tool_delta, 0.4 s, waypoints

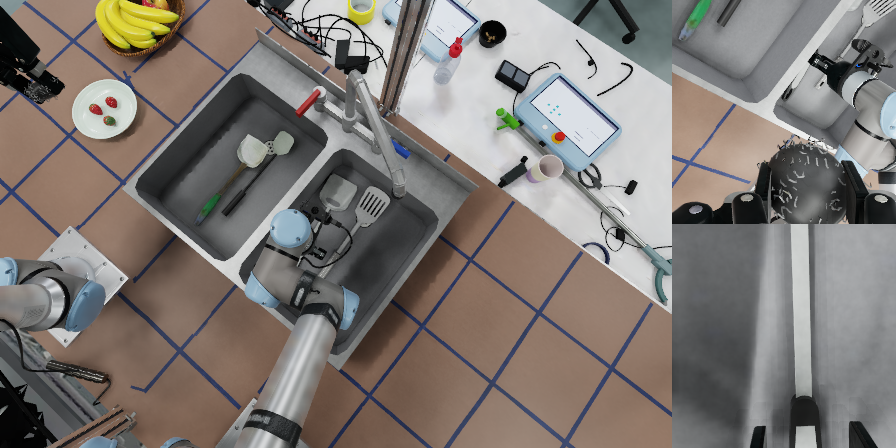R -94 942 104, 0 100 -1, 86 0 -50, 47. L -416 424 271, 42 85 -31, 90 -42 7, 40. Camera 976, -1 98 18, 100 1 0

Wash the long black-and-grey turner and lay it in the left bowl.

R500500514500500500499 L500500500500500500460
